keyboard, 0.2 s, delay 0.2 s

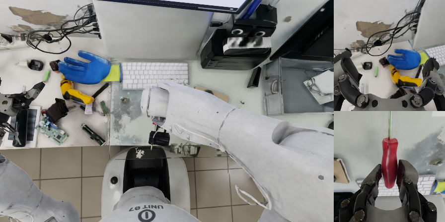R 42 695 70, 0 100 -1, -99 0 11, 29. L -351 532 149, 23 24 94, 97 -2 -23, 120. Camera 757, 12 99 10, 99 -12 0

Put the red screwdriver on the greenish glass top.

R> x29
